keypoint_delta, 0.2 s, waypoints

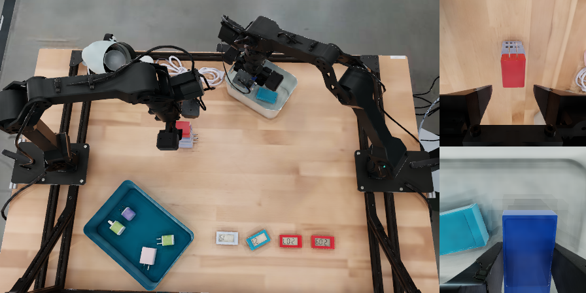R 93 958 499, 0 100 0, -83 0 57, 33. L -114 843 311, 18 98 0, 4 0 100, 60. Camera 999, 0 96 28, 100 1 0

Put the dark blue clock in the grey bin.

R502491498514501492481499514 L500500500500500504500500495
